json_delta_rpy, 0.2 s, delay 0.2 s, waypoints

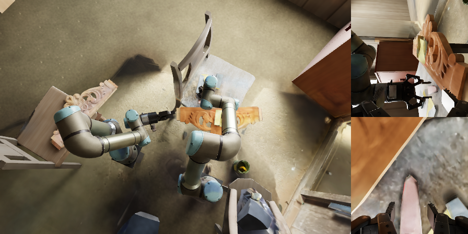R 574 -56 23, -1 0 -100, 52 86 0, 53. L 353 91 138, 57 -81 -14, -8 11 -99, 87. Camera 43 -49 1529, 21 9 -97, 38 -92 0

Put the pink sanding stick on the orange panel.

{"right": {"position": {"x": -2.6, "y": 1.1, "z": -6.0}, "rotation": {"roll": -0.3, "pitch": -0.3, "yaw": 0.7}}, "left": {"position": {"x": -0.5, "y": 0.1, "z": -0.7}, "grip": 0.99}}
